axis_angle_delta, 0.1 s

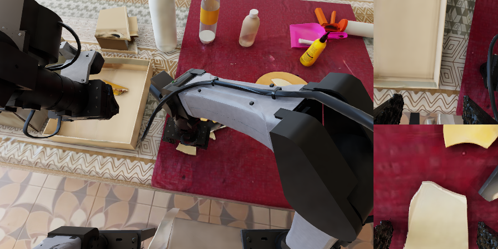R 268 10 13, -2 -1 -100, -22 -98 1, 74. L 280 190 186, 32 -17 -93, -5 -99 16, 53. Camera 61 10 552, 44 0 -90, -1 -100 0

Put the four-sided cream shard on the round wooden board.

right position: 0.0 -0.1 0.0; rotation: -0.40 0.14 0.91 0.1; gripper: 6.9
left position: 0.0 0.0 0.0; rotation: -0.20 0.97 0.17 0.1; gripper: 5.4
